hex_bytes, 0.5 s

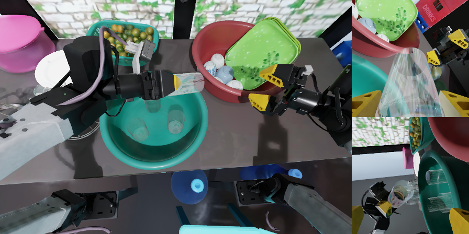R 248 328 241, -83 21 52, 16 98 -14, 84. L 1 316 237, 91 26 32, 40 -74 -54, 54. Camera 570, 4 92 40, 100 -4 0

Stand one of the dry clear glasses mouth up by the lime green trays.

75B7FB8F68A478E88F1D978D8A3A115CA7CF7B592C
